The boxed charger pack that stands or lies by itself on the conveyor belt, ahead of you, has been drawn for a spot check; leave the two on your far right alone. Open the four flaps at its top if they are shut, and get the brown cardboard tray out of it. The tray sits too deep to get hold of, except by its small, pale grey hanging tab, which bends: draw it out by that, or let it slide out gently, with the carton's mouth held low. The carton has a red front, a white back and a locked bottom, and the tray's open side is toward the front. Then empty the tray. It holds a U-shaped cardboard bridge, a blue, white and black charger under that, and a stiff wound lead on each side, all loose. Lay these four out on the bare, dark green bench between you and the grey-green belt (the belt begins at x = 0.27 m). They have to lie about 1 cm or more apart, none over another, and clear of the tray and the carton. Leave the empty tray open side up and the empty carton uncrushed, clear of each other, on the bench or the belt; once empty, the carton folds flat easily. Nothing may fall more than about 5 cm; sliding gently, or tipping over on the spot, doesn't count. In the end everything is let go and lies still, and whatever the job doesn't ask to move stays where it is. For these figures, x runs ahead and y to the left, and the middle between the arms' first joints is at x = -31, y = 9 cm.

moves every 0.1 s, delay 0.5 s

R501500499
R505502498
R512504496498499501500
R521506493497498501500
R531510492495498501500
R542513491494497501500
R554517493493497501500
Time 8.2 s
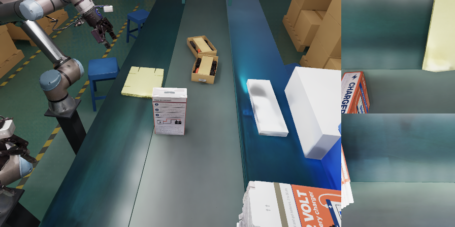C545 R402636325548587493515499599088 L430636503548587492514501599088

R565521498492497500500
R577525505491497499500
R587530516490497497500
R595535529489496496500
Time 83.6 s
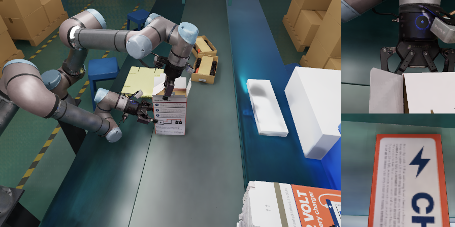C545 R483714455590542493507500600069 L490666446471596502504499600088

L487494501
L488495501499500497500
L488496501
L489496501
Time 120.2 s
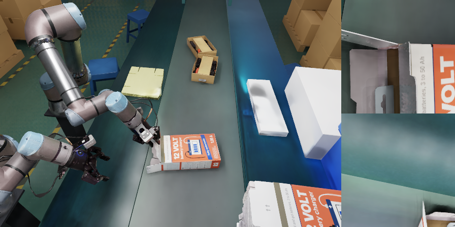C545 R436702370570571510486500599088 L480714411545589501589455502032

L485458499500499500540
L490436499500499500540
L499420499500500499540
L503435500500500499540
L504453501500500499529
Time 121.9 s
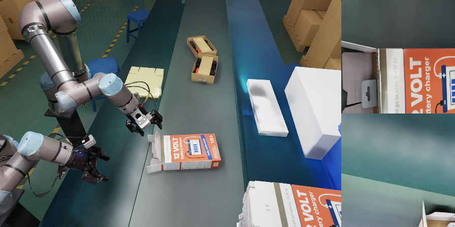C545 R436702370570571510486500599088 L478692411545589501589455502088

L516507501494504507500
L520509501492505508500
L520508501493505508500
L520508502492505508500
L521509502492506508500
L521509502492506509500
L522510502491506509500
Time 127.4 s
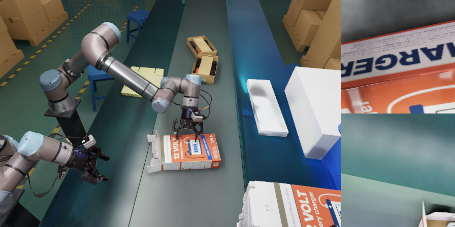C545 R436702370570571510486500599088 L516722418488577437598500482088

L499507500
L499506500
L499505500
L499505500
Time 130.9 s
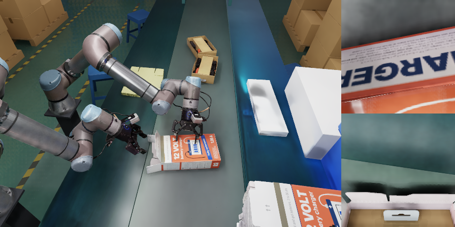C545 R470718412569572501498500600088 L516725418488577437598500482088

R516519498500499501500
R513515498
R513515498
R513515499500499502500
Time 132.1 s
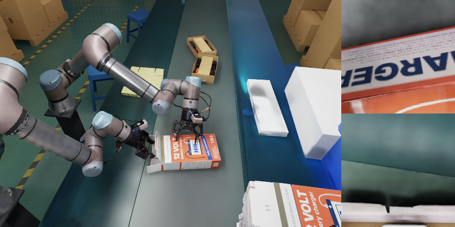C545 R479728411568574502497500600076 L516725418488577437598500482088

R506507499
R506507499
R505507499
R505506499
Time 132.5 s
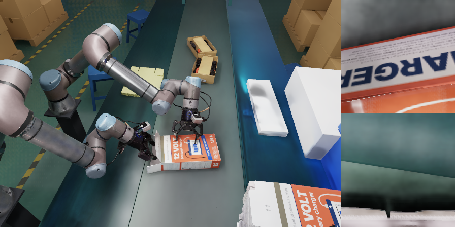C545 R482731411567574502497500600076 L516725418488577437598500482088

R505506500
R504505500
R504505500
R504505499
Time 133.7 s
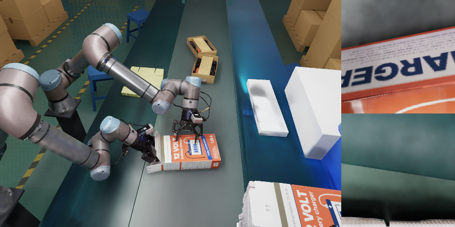C545 R485735411567574502497500600076 L516725418488577437598500482088

R502504499
R502504499
R502503499
R502502499500500501460
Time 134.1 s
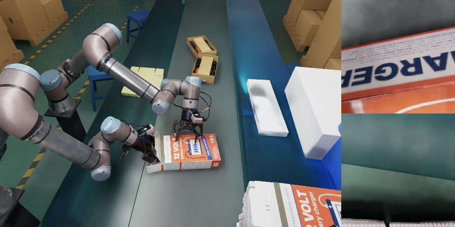C545 R485736411567574502497500600076 L516725418488577437598500482088

R502501499500500501460
R501501499500500501460
hold
R500500500500500500460
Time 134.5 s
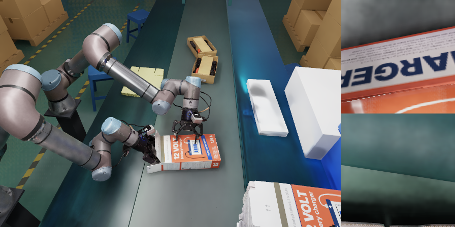C545 R486737411567574502497500600076 L516725418488577437598500482088

R500500500500500500460
R500500499500500500460
R500500499500500500460
R500500500500500500460
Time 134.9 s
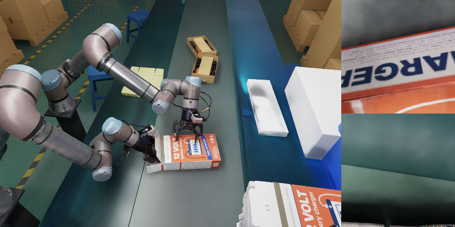C545 R486737411567574502497500600053 L516725418488577437598500482088

hold
hold
hold
hold
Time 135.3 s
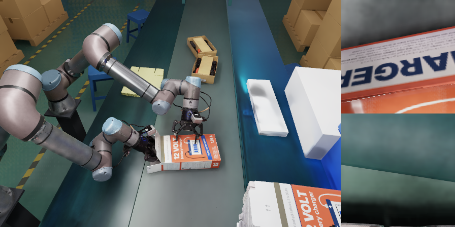C545 R486737411567575502496500600050 L516725418488577437598500482088

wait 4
R494499499
R488499499
R482499499
R477499499
R475499499
R474499499
R474499500
R478499500
R478499500
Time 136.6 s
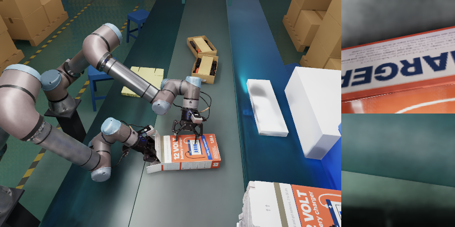C545 R483737410566575502496500600050 L516725418488577437598500481088

R478499500
R477499500
R475499500
R474499500
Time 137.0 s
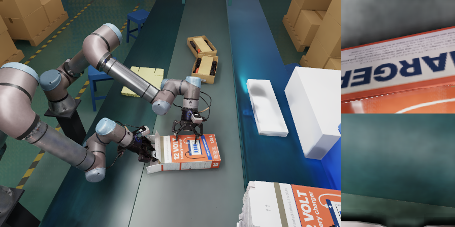C545 R478738410566575502497500600050 L516725418488577437598500481088

R474498501
R474498501
R478498501
R478498501
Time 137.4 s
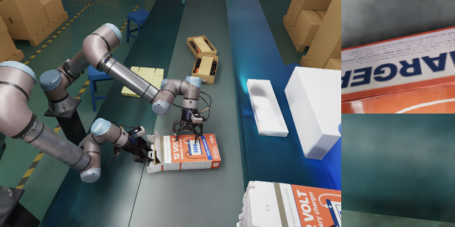C545 R473738410566575502497500600050 L516725418488577437598500481088

R478498500
R476498500
R475498500
R475498500
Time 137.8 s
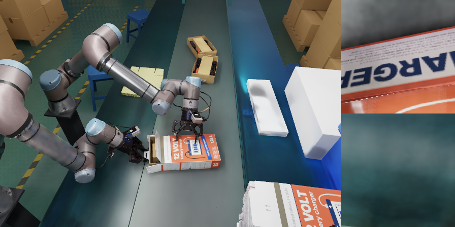C545 R467738410566575502497500600050 L516725418488577437598500481088

R474498500
R474498500
R478498500
R478498501
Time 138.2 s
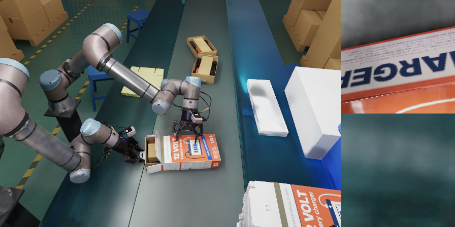C545 R462738409566575502497500600050 L516725418488577437598500481088

R478498501
R477498500
R476498500
R475498500
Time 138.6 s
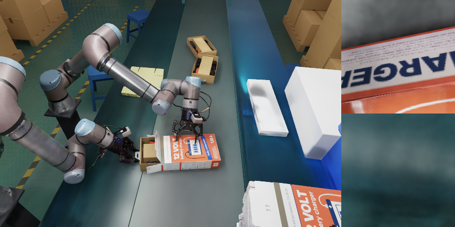C545 R456738409566575502497500600050 L516725418488577437598500481088

R474498500
R474498500
R478499500
R478499500
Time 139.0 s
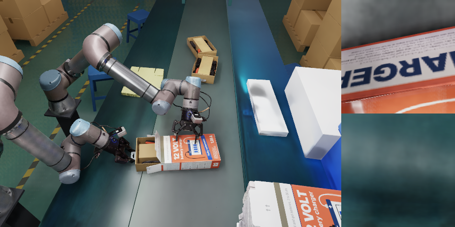C545 R451738409566575502497500600050 L516725418488577437598500481088

R478498500
R477498500
R476498500
R475498500
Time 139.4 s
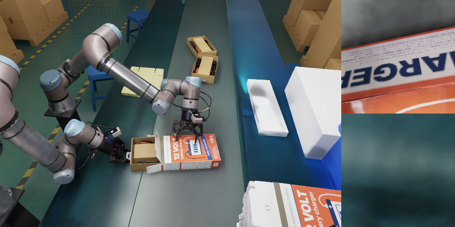C545 R445738409566575502497500600050 L516725418488577437598500481088

R474498500
R474498500
R478498500
R478498500
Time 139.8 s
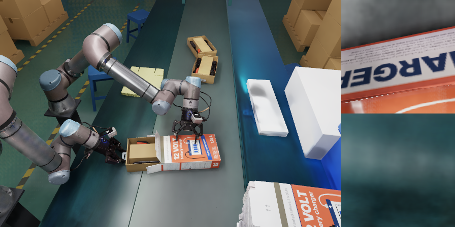C545 R440738409566575502497500600050 L516725418488577437598500481088

R478498500
R477499500
R476499500
R475499500
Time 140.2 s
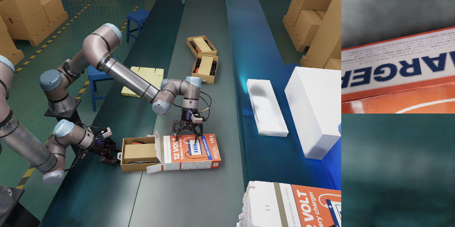C545 R434738408566575502497500600050 L516725418488577437598500481088

R474498500
R474498500
R478498500
R478498500500500501490
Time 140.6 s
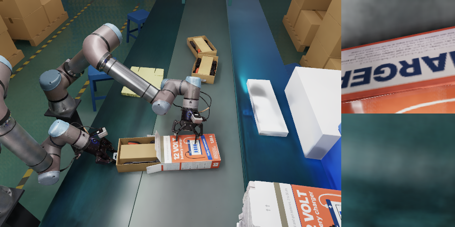C545 R429738408566575502497500600050 L516725418488577437598500481088

R478498500500500503490
R477498500500500504490
R475498500500500505490
R474498499500500506490
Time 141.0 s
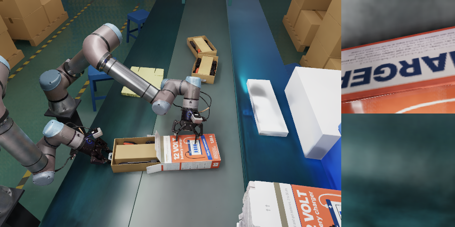C545 R423738408566575502497500600050 L516725418488577437598500481088

R473499499500500506490
R477499500500500505490
R476499500500500506490
R476499500500500507490
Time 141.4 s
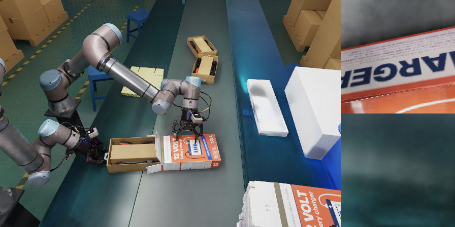C545 R418737408564576502497500600050 L516725418488577437598500481088

R475498500500499509490
R475498500499499509490
R475498500499499509490
R476499500499500509490
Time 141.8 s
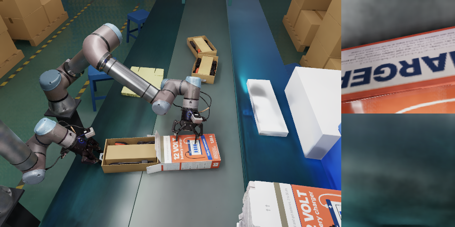C545 R412737408561579502497500600050 L516725418488577437598500481088

R478499500500500508490
R480499500500500507490
R482499500500500506490
R484499500500500506490
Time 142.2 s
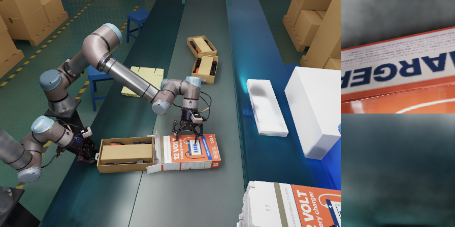C545 R407737408555584502497500600050 L516725418488577437598500481088

R485499500500500505490
R486499500500500505490
R487499500500500504490
R488499500500500504490
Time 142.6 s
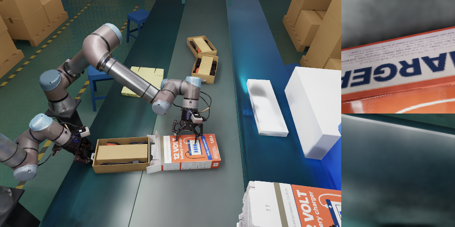C545 R402737407549587501497500600050 L516725418488577437598500481088

R489499500500500504490
R490499500500500503490
R491499500500500503490
R492500500
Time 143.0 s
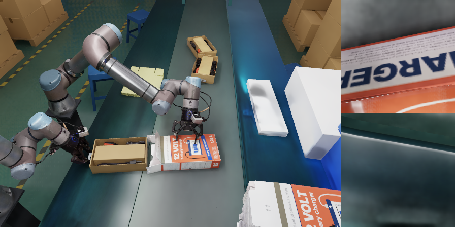C545 R399737407545589501497500600050 L516725418488577437598500481088

R492500501500500502490
R493500501
R493500501500499502490
R494499501
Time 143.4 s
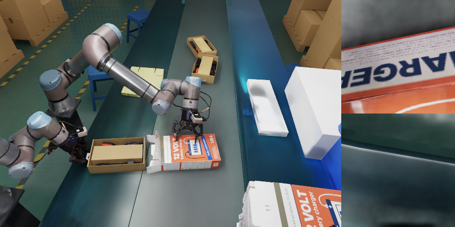C545 R397737407543590501497500600050 L516725418488577437598500481088

R494499501500499502490
R494499500
R494499500500500502490
R495500500
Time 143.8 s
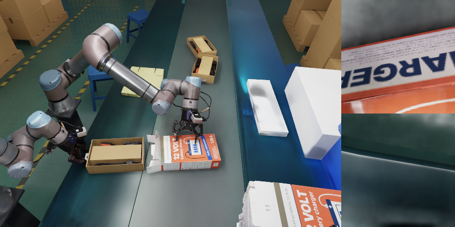C545 R395737407541591501497501600050 L516725418488577437598500481088

R495500500
R495500500500500502490
R495499500
R495499501
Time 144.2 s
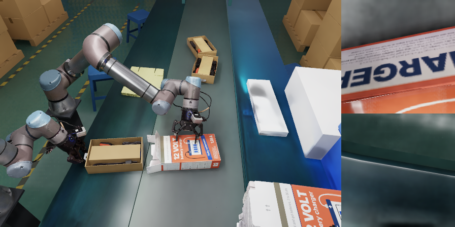C545 R394736407540592501496501600050 L516725418488577437598500481088

R496500501
R497500501
hold
hold
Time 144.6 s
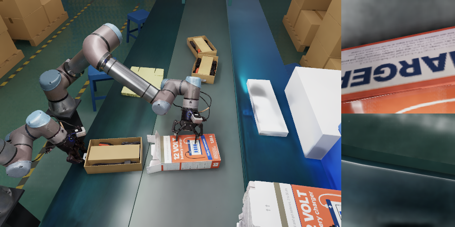C545 R393736407538592501497501600050 L516725418488577437598500481088

hold
L501494507501498500500
L504477525502493501500
L507452553504486501500
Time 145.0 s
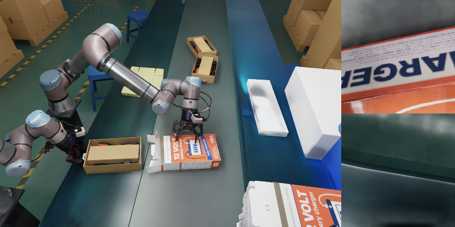C545 R392736407538593501496501600050 L516725418488577437598500481088

L508421587506477502500
L506427576505480501500
L500408602506473502500
L497429579505479501500
L488408606506471502500
L488428583505477501500
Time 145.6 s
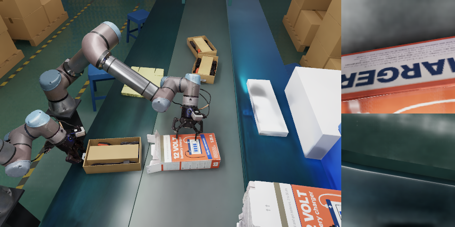C545 R392736407538593501496501600050 L517719426492578438599501488088

L474407612506469501500
L477428587505475501500
L459410614505467501500
L466430588504474501500
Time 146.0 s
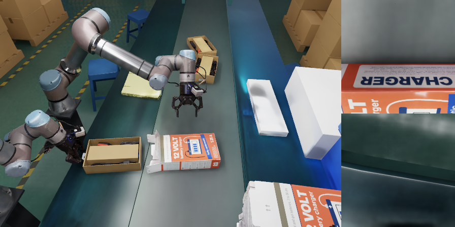C545 R392736407538593501496501600050 L518700447503581441600503508088

L446415611505466501500
L456435586504474501500
L436424604504467501500
L448443579503474500500
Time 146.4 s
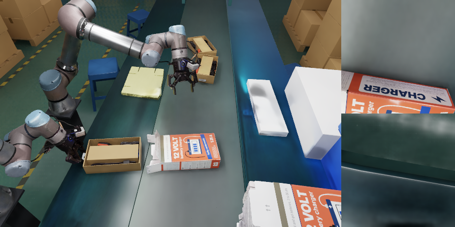C545 R392736407538593501496501600050 L513681471514583447595503531088

L430435591503468500500
L444451568502476500500
L430447576502472500500
L423448576502470500500
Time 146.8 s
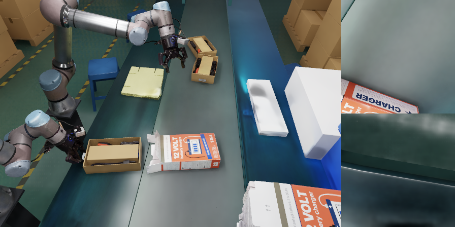C545 R392736407538593501496500600050 L503663495526585455584503554088

L422452572502471499500
L433461558502475499500
L452473539501483499500
L470484523501490499500
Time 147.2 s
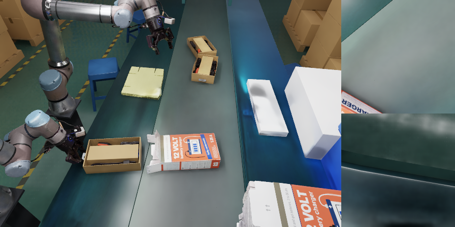C545 R392736407538593501496500600050 L489650514535586464570502572088

L484491512500495500500
L491494506
L495496503
L497497502
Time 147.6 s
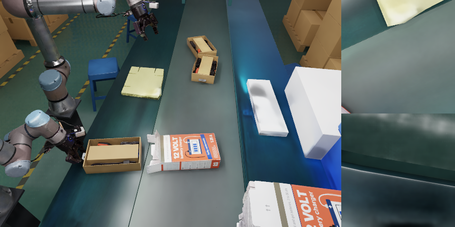C545 R392736407538593501496500600050 L473639531542587474552500585088

L498497501
L499497500
L500498500
hold
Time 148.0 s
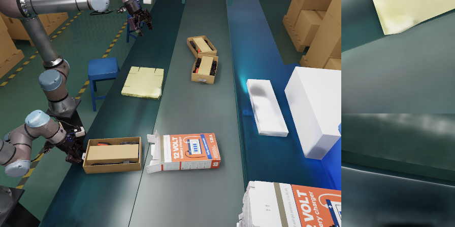C545 R392736407538593501496500600050 L469638533543587476548500587088

hold
hold
hold
R501499500500500500519
